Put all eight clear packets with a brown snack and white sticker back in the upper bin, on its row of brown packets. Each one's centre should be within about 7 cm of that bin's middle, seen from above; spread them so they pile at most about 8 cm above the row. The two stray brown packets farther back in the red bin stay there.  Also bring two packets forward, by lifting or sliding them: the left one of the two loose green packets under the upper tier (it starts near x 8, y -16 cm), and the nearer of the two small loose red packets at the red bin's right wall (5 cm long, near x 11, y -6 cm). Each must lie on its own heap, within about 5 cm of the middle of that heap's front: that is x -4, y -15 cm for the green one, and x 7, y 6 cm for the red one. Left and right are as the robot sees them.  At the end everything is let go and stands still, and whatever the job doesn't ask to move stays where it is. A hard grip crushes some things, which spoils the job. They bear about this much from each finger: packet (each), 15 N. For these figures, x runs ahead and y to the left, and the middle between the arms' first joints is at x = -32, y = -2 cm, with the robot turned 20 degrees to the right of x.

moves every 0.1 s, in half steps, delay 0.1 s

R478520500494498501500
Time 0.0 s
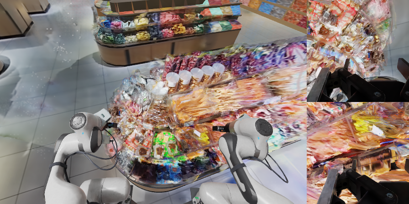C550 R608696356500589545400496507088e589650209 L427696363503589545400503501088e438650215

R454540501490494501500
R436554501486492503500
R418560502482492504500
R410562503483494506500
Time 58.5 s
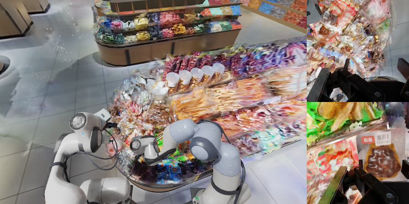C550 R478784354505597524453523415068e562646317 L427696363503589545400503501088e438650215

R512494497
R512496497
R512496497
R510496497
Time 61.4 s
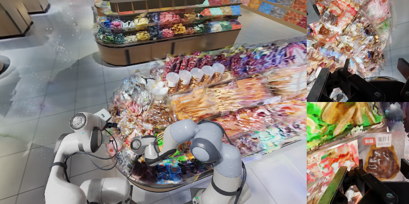C550 R479783353507597523452523415067e562644315 L427696363503589545400503501088e438650215

hold
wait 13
R498502500500500500505
R498502500500500500505
R498502500500500500505
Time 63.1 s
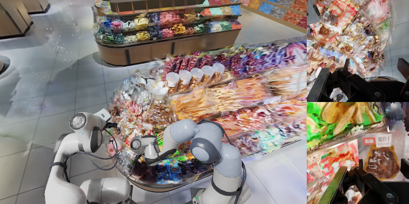C550 R479784353506597523452523416070e562645316 L427696363503589545400503501088e438650215

hold
hold
hold
R502498502
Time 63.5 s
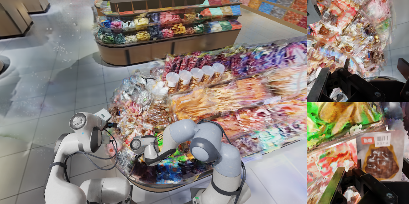C550 R479784353506597523451523416073e562645316 L427696363503589545400503501088e438650215

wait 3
R502498502500500500494
R502498502500500500494
R502498502500500500494
hold
hold
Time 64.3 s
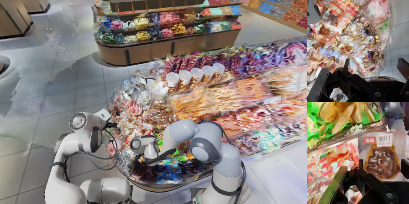C550 R479784354506597523451523416067e562645316 L427696363503589545400503501088e438650215

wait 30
R495476494
R489454491
R489420493
R493392493
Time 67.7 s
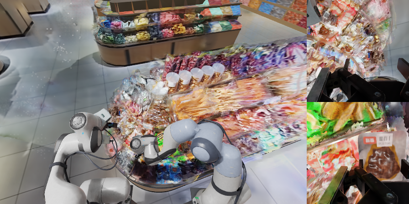C550 R478781354505597523452522415067e563644315 L427696363503589545400503501088e438650215

R499412494
R504442496
R507478491
R507498489
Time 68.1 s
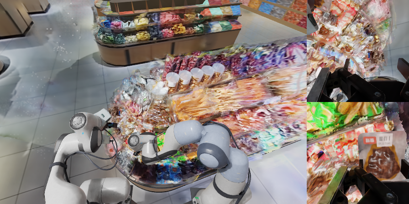C550 R476769354505597525453524415067e565638309 L427696363503589545400503501088e438650215

R503504490
R499502492
R497500494
R496500496
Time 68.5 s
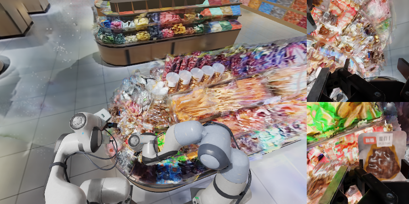C550 R478769353506597523452523416067e566638308 L427696363503589545400503501088e438650215

R496498498
R496498500
R494498501
R494498503
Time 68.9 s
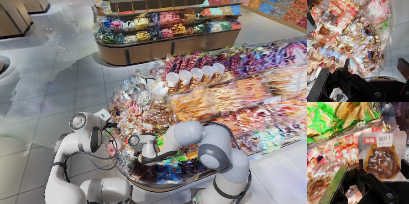C550 R478769353506597523451523416067e566638308 L427696363503589545400503501088e438650215

R496498502
R496500502
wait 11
R503460508500494500500
R508416517500488498500
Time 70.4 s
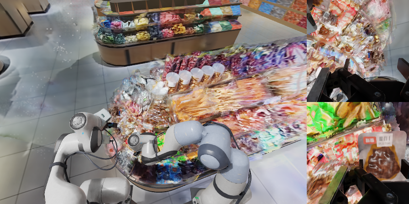C550 R477768353506597522452523415067e566637307 L427696363503589545400503501088e438650215

R515376529502482496500
R526346538506482495500
R534338539510482495500
R538338536510482495500
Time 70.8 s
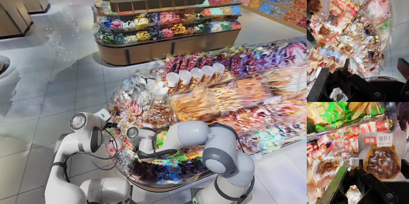C550 R476754356505598519460520411067e569634302 L427696363503589545400503501088e438650215

R540344534510482495500
R542348536509482493500
R549356545509480493500
R556362555509480493500
